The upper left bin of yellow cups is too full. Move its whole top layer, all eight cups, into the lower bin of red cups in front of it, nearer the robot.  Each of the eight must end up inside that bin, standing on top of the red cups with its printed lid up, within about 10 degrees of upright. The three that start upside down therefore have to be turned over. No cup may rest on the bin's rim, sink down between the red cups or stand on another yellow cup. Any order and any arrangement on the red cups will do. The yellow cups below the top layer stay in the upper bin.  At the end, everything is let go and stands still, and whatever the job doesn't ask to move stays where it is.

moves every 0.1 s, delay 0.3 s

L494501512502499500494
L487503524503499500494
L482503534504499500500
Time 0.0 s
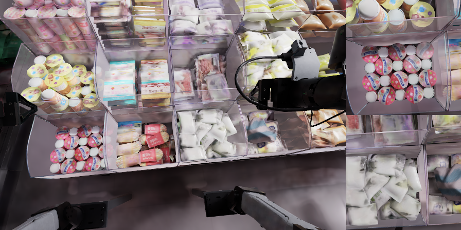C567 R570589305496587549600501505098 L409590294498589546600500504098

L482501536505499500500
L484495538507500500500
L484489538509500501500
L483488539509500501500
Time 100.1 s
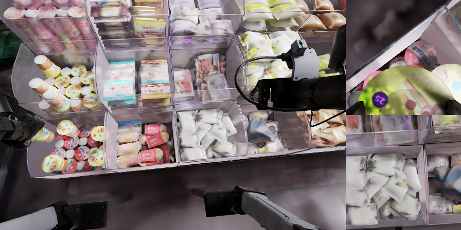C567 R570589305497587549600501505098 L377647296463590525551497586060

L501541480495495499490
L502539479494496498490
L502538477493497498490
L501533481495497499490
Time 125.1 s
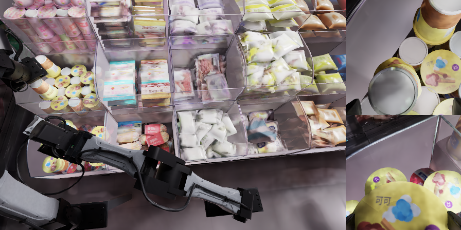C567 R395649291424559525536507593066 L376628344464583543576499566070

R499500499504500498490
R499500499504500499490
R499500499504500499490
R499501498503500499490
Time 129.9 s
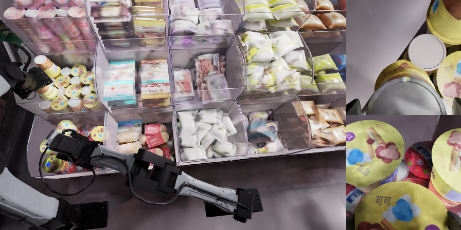C567 R394674291426561529536499593066 L372640344462583542575500566070

R498494501 L500498500500500500489
R497493501 L500498500500500500489
R497493501 L500498500500500500489
R496487501 L498484497
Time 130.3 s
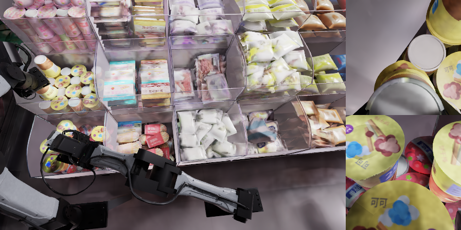C567 R395675291427562528536499593081 L372640344462582542575500566046

R495481501 L496469493500501500490
R494479502 L496467495
R492462503501500505500 L494455494505508502490
R492449503501500505500 L495442493507515503490
R498431504501500506500 L496436491507521503490
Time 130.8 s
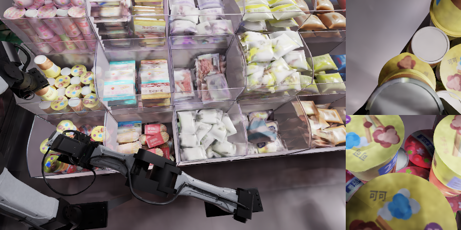C567 R396677290429564528536499593081 L372639341464585539575502566046

R501413506502500508500 L498437493506525503490
R500426506502500508500 L501453500506520503490
R512438510497500509500 L507457499506521502490
R526457512492500508500 L511456494506523501490
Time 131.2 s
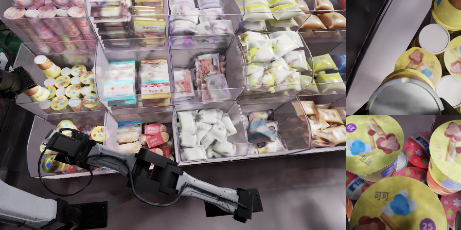C567 R397669290430566528536499593081 L370629336469585543582501558046

R529472513487499509500 L520451491510517498490
R525473516485500512500 L528447492515511496490
R520475513484500513500 L538451490516506492490
R513484504487499509500 L530470491510503493490
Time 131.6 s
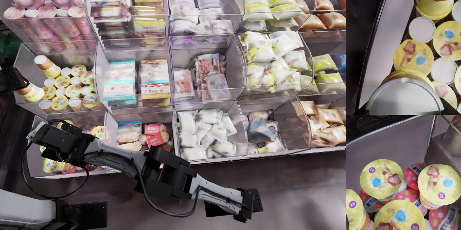C567 R400649291424559527535502593081 L372622333480586547591498541046

R511486502486498509500 L531479492509501490490
R511484503486498511500 L536482491509500488490
R515481507484499512500 L542476488511500486490
R517478510483499513500 L544467488514499486490
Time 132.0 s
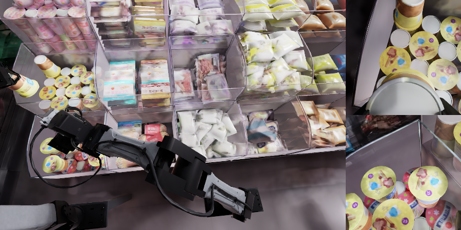C567 R406643295418553522536516592081 L378609329486579560593490536046

R518477509483499514500 L544466488515499485490
R516479506483498513500 L542472488513499485490
R519480506481498514500 L541480487513498482490
R522478508479498515500 L541484487514498480490
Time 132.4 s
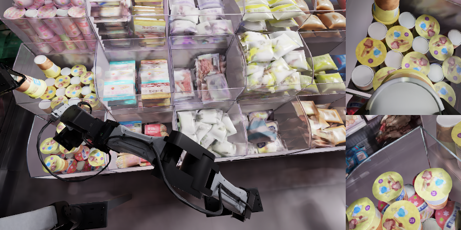C567 R410639297413546517533531589081 L389603324494575566590476535046

R525477510477498516500 L540489486515498478490
R526475512476498517500 L538491488516499477490
R527475511475497517500 L535495489515499476490
R528477510474496516500 L534498490514499475490
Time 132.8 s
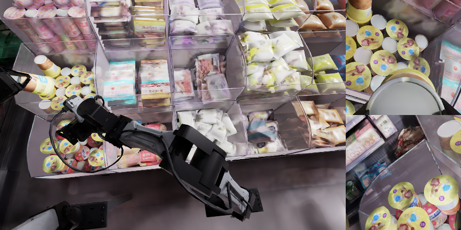C567 R416633300406533511527549583081 L400598320502564577585458533046

R528477511474496516500 L533500491514500475490
R529476513474496516500 L532500491514500475490
R530476515474496515500 L530501491513500475490
R531476517474495515500 L529503491512500475490
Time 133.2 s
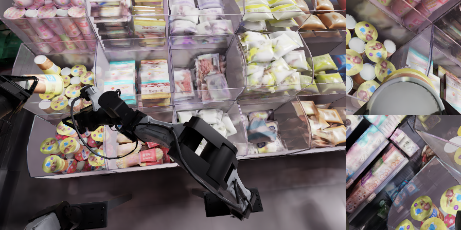C567 R424625306401512507514571569081 L409597316512544589572434523046

R531474519474495515500 L527503492511500475490
R532476521474495514500 L526504492511500475490
R523488514479495508500 L518503494506500481490
R522491515480496507500 L515505495505499482490
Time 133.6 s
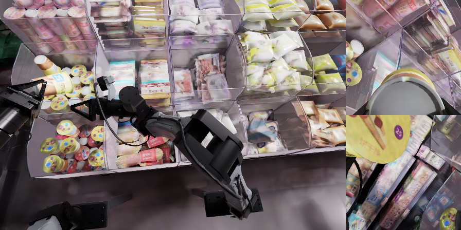C567 R432617311400495506499583556081 L416597314517526595558420511046

R521490515482496507500 L513501496507498484490
R522489518483497508500 L514502495507498485490
R518497515486497504500 L508502497504497488490
R514499512487497503500 L506499498503497490490
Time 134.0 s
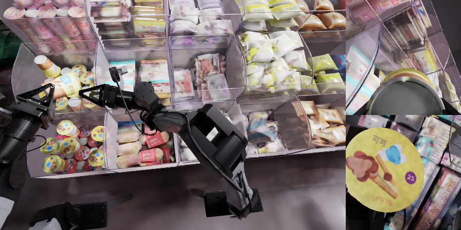C567 R440607317402480506484590540081 L423598312522510597542409500046

R512499509489497503500 L505496497504497491490
R513498509491498503500 L506495497505498492490
R512499510492498502500 L505496497504498493490
R511500510493499502500 L504497498503498493490
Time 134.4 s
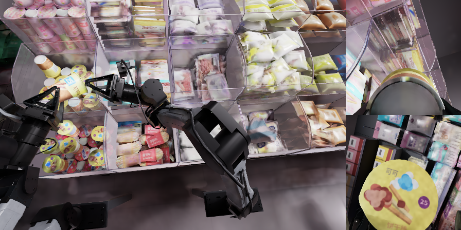C567 R444604320404474508478593530081 L426599311521504598533406496046

R511499508494499502500 L504496498503498494490
R510499508494499502500 L504495497503499495490
R510499508494499502500 L504496497503499495490
R510499508495499502500 L504496498503499495490
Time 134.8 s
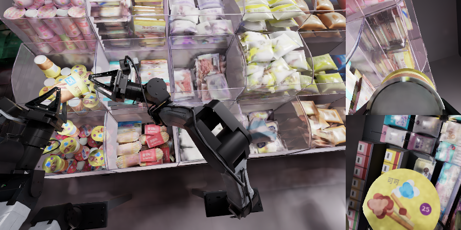C567 R447601322405471508473593524081 L428598310520498598527404493046

R508501507496500501500 L503497499502499496490
R507503507 L502498499501499497490
R506503506 L501497499
R506503506 L501497499
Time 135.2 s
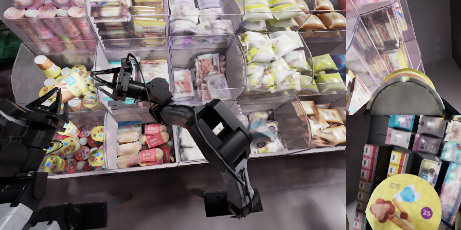C567 R448600322405469509471594520081 L429598310520495598524403491046

R506503506 L502497499
R506503506 L501498499
R505503505
R502502502
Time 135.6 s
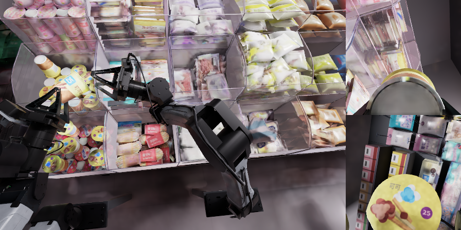C567 R448600323405469509471594519081 L429597310519495598523403491046

R500502499
R499502499
R499502499
R499502499
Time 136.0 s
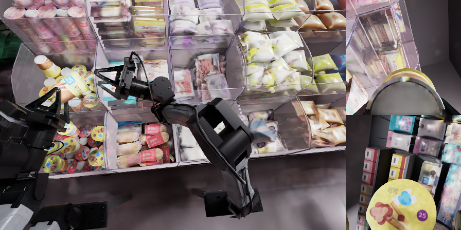C567 R450600324406469510471594519081 L429597309519494598522403490046

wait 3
R491498495500499500513
R484495491501499499513
R481493491501499499506
R479488490
R480483492504500503500
R483483496504502503500
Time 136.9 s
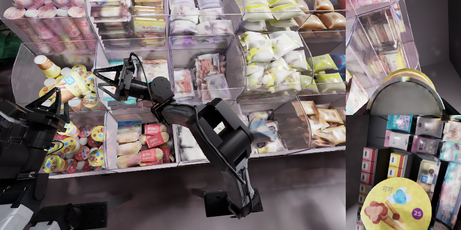C567 R448602323405471510473595516094 L429597309519494598522403490046

R485486498504502502500
R489489500503503502500
R489489501504503503500
R487490501503503502500
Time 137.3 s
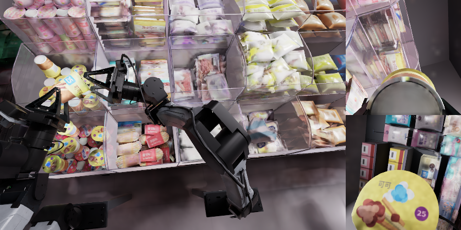C567 R444600320404472507473595516094 L429597309519494598522403490046

R486491500503502502500
R486494500502502502500
R488495501502502501500
R489498503502503501500
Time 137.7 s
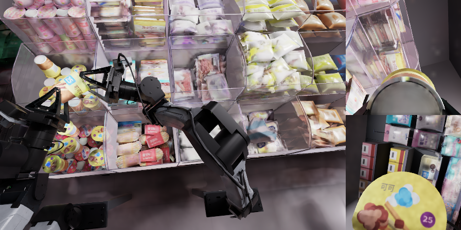C567 R442598320405471507472595517094 L429597309519494598522403490046

R491500503502503501500
R491499503502503501500
R492500503502502501500
R492500503
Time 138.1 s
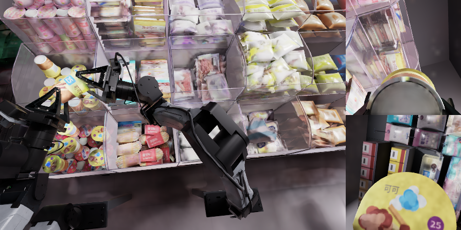C567 R440597319405470507472594517094 L429597309519494598522403490046

R493501502
R496502501
R498501501
hold
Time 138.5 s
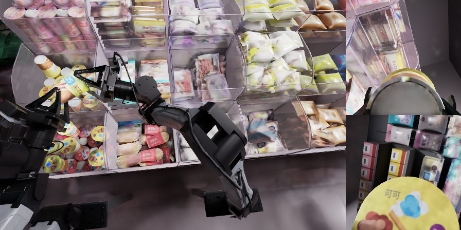C567 R439597319405470507471594519094 L429597309519494598522403490046

hold
hold
R500500500500500500460
R500500500500500500460
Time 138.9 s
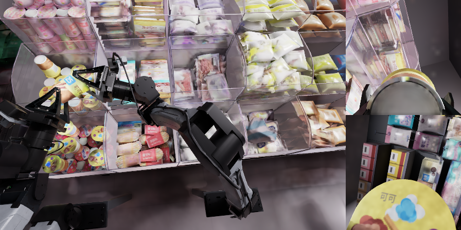C567 R438597320405469508471594520094 L429597309519494598522403490046

R500500500500500500480
R500499500500500500487
R501499500500500500487
R500499499500500500487
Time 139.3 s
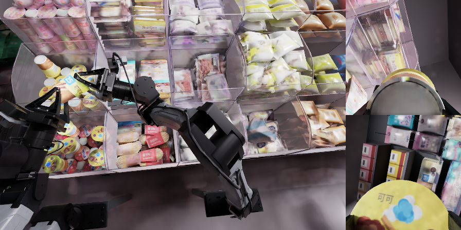C567 R438597320405470508471594519066 L429597309519494598522403490046

R500499500
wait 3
L500500501500500500523
L500500501500500500523
L500500501500500500515
hold
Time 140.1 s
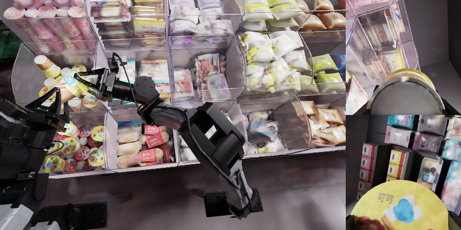C567 R438597320405470508472594519066 L429597309519494598522403490049

L500501500
L500500500
R508503508503500498490 L488497494499499502500
R515508517506499496490 L475494487498499503500
R505512506512498491490 L471497499495498509500
R494516495516497488490 L477498514493499514500
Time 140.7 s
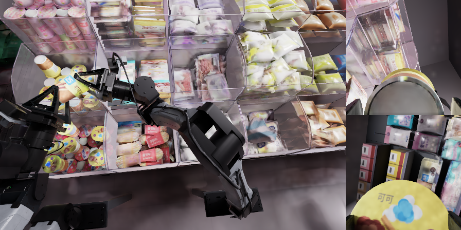C567 R438598320405470508472594519066 L428597309519494598522403490068

R491512487515496491490 L489494517495502513500
R487506480519495492490 L486497522494500515500
R482507477521494490490 L483498527493498518500
R487503481518495493490 L485492522496498515500
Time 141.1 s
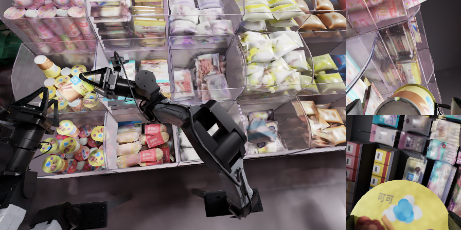C567 R439603323402480508482595525066 L419600310514505599528404501068

R487499479522494494490 L481494524495496517500
R485502480523495492490 L476496527493495518500
R489498483519495494490 L478494523495495515500
R487495481522494495490 L476496524495494517500
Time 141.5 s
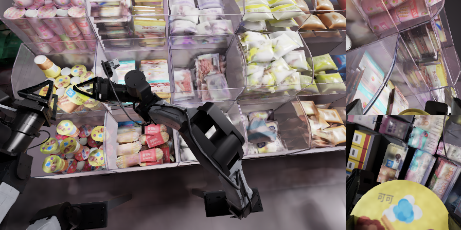C567 R433609319400492502493593537066 L416604317513518598539409512068

R485497482523494493490 L473498528493493518500
R489495485519495496490 L476496524495494515500
R487496483521495496490 L476498525493494517500
R484502484521496493490 L474498528491494518500
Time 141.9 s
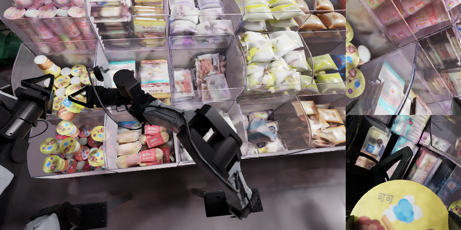C567 R428615314400506497504587549066 L411607325507529596550416522068

R488500489518497495490 L477495524494495515500
R485501489520497495490 L476497525494495517500
R483510490520497492490 L475500528492495518500
R487510494516498494490 L480497524494496515500
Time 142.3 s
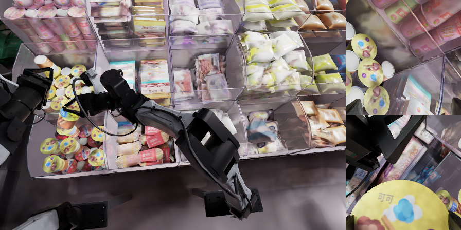C567 R423618309402517493509577563066 L404610333497540592560427534068

R484514493518497493490 L479500525492495516500
R484521494519498489490 L477500528490495518500
R487516497516498492490 L480497525493496515500
R485515496517497493490 L478501524492495516500
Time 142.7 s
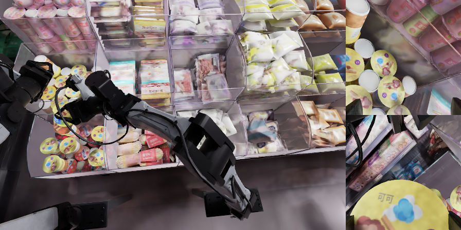C567 R419620305404527493513565575066 L398614340487547587567439543068

R484518498518497491490 L475502527490494517500
R487514500515498493490 L480498524493496515500
R486517501517498492490 L478501524491495516500
R486519503518498489490 L475502526489495517500
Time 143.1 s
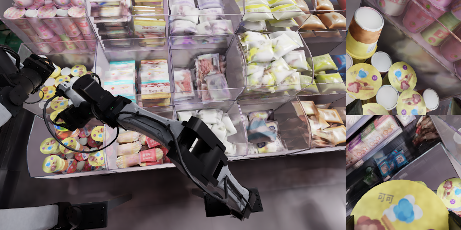C567 R414626303408539495517552584066 L392616348477554581573454551068

R489515504515498492490 L480499523493496515500
R490517506516498492490 L478503523491495516500
R491521509517497490490 L475504526489494517500
R493517508514498492490 L479500523492495514500
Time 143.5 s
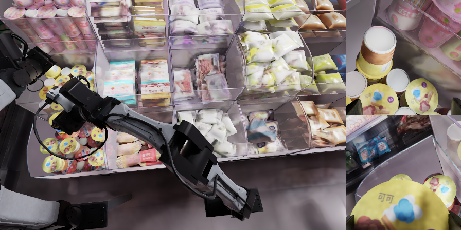C567 R410631302413550500520536591066 L385619356466558574576470558068

R494521508514498492490 L478503519493496513500
R495523508513498492490 L478502517493496512500
R495523509513498492490 L478501519494497512500
R497520506510498494490 L483502512495497509500
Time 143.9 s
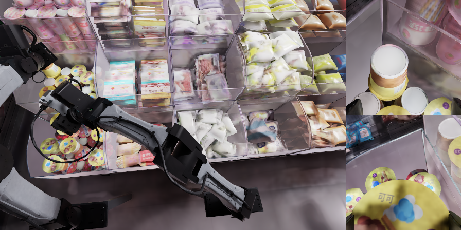C567 R408637304420559506520518596066 L379623363455561566576488564068

R498518505507498496490 L484502507496498506500
R498516505504499497490 L485500506498498504500
R498515504503499498490 L485498507499498503500
R499516503 L487500506499498503500
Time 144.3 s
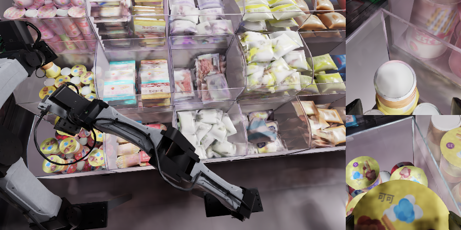C567 R407642306423563511519507598066 L375625368450560562576496565068

R500516503501499498490 L486501505499498502500
R500515503 L485501504499498502500
R499516503501500498490 L484500504499498502500
R499515504 L485500503
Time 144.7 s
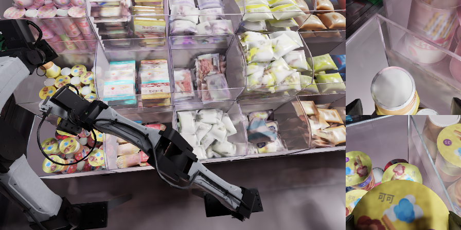C567 R406645307425565513518502598066 L374626370449560562576498565068

R499510503 L488500503
R499507502 L490500502
R499504501 L491499501
R499504501 L491498501
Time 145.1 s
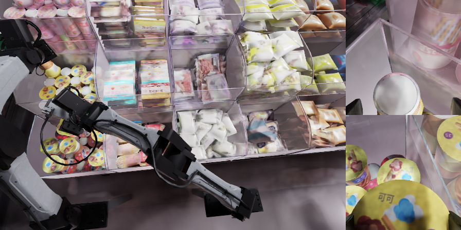C567 R406649308426566514518500598066 L372627371448560561576499565068

R499504501 L491498501
R499504501 L491498501
R500504501 L493499500
R500504501 L496500500
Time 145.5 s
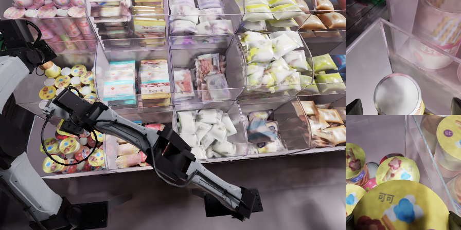C567 R406649308426566514518500598066 L372627372448560561576499565068

hold
hold
hold
hold
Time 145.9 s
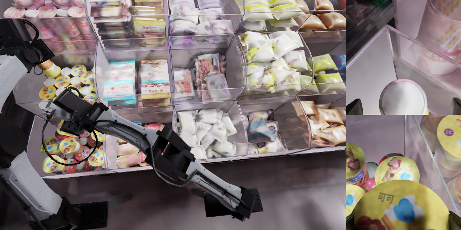C567 R406650308426566514518500598066 L370627372447559561575500566068

hold
R501510498 L497511500
R502521495 L495523500
R505540494498499497490 L494528500
R508546494497500496490 L496534496497500499500
R504533496 L499531495496500499500
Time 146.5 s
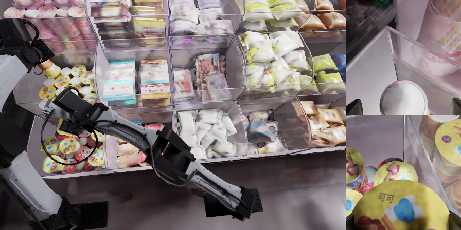C567 R405650309424564515518499598066 L369626372446558561575500566068

R506538495497500496490 L501525495497500499500
R507539494497500495490 L502519496
R507539494497500495490 L502518496
R507533494497500496490 L502519496497500499500
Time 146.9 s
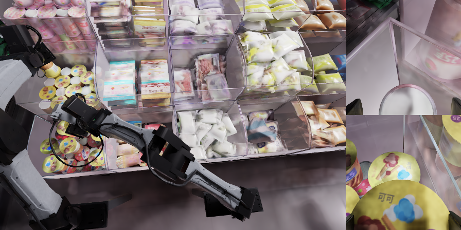C567 R405659309424563515518498598066 L367632373446557561575500567068

R506529495498500496490 L502520495497500499500
R506526495498500496490 L502519495497500499500
R505524495498500496490 L502518495497500499500
R505523495498500497490 L502518496
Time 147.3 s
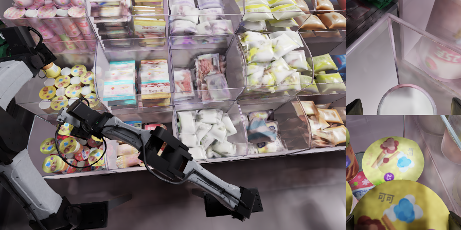C567 R405666309424564515518499598066 L367633373446557561575500567068

R504522496498500497490 L502518496
R505518495498500497490 L501519496
R505516495498500497490 L501519497
R505512495498500497490 L502518496
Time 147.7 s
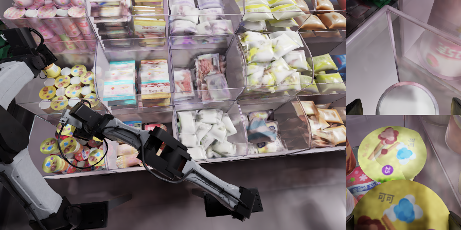C567 R405670309425564515518499598066 L367634373446558561575500567068

R505511495498500497490 L502517495
R505511495498500497490 L502515495
R505511495498500497490 L502514495
R505511495498500497490 L502514495
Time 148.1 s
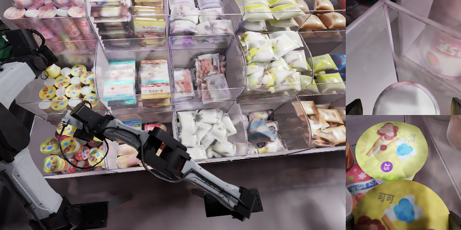C567 R405671309425564515518499598066 L367636374446558561575500567068

R503508496 L502514495
R502504497 L502511496
R501502498 L501506498
R500502498 L501502499
